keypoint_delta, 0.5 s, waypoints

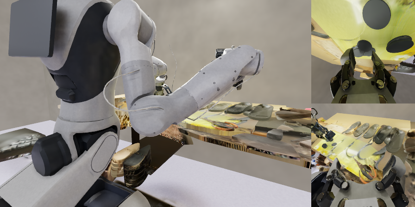R 292 42 718, 17 30 94, 98 5 -19, 126. L 12 196 1074, -1 95 31, -69 22 -69, 48. Camera 235, 0 17 99, 100 1 0

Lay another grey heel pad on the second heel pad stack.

L502523498495499500501497506
